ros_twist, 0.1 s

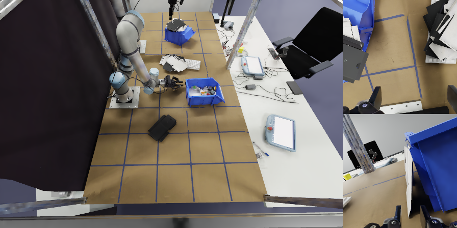R 519 -255 49, 98 12 -18, 6 -94 -33, 28. L 431 261 369, -9 3 -100, -17 -99 -2, 87. Camera 421 -1131 1018, 0 49 -87, 100 -1 -1

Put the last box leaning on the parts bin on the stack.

right_twist: {linear: {x: 0.057, y: 0.005, z: -0.011}, angular: {x: 0.00, y: 0.00, z: 0.00}}
right_gripper: {position: 0.028}
left_twist: {linear: {x: 0.000, y: 0.000, z: 0.000}, angular: {x: 0.00, y: 0.00, z: 0.00}}
left_gripper: {position: 0.087}
